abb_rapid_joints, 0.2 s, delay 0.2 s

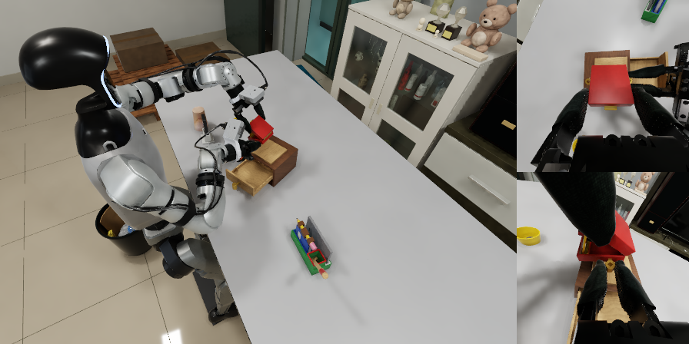R joints -31 -18 46 -18 46 48 -51, 353 22 132, 91 28 -30, 37 -89 28, 12. L joints -67 38 -42 11 -11 63 -63, 375 58 178, 33 -50 -80, -91 -39 -12, 56. Camera 63 -555 719, 31 59 -74, 89 -46 0
T_ROB_R: MoveAbsJ [-30.7,-17.6,45.8,-17.6,46.0,48.1,-50.7], vmax, fine, tool0;
T_ROB_R: g_MoveTo 12.0;
T_ROB_L: MoveAbsJ [-67.3,37.8,-42.1,11.0,-10.8,62.6,-62.6], vmax, fine, tool0;
T_ROB_L: g_MoveTo 56.0;

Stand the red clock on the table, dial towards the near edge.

T_ROB_R: MoveAbsJ [-30.8,-17.6,45.8,-17.6,46.0,47.7,-50.8], vmax, fine, tool0;
T_ROB_R: g_MoveTo 0.0;
T_ROB_L: MoveAbsJ [-66.7,37.8,-41.1,10.6,-10.7,62.4,-61.7], vmax, fine, tool0;
T_ROB_L: g_MoveTo 15.1;
